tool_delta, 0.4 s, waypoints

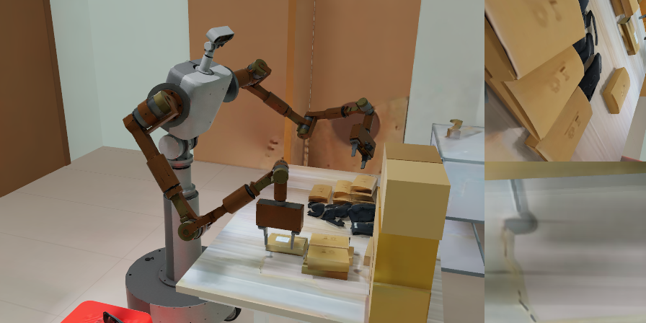R 128 831 1453, 0 100 0, 95 0 -32, 84. L 519 725 2006, -32 58 -75, -59 -74 -32, 83. Base. Camera 892, 0 34 94, 100 0 0

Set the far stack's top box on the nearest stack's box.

R500500500502500499501 L497459509467510471501 B500500500
